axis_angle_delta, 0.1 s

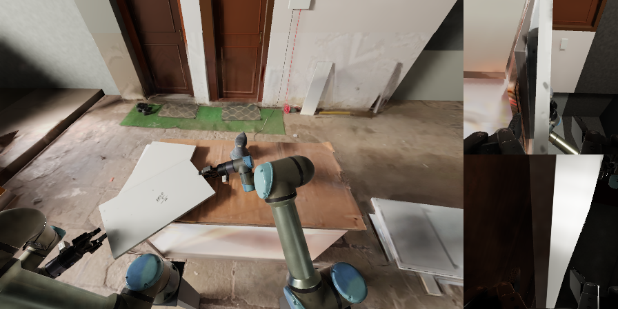R 539 248 55, -4 92 -38, -29 35 89, 62. L 181 691 41, 76 -65 3, -2 3 100, 61. Camera -130 30 955, 69 4 -73, 4 -100 -1

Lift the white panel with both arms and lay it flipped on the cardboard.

right position: -0.1 0.6 -0.1; rotation: -0.14 -0.98 0.12 0.1
left position: 0.6 -0.4 0.0; rotation: 0.89 -0.40 0.20 0.4; gripper: 6.2
